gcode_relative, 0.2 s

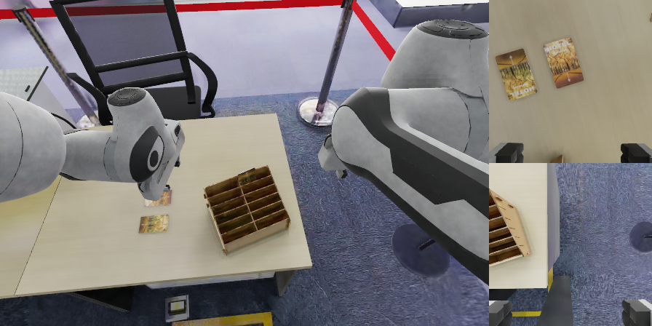R 328 -297 310, 0 -1 -100, 0 -100 1, 78. L 467 139 152, 4 -4 -100, 95 -30 5, 68. Camera 57 -37 739, 59 -4 -81, -9 -100 -1

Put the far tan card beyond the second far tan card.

T1 G91 G1 X0.0 Y-0.3 Z-0.1
T2 G91 G1 X-4.7 Y-24.9 Z10.5 A1.0 B-0.7 C-4.0 S67.7
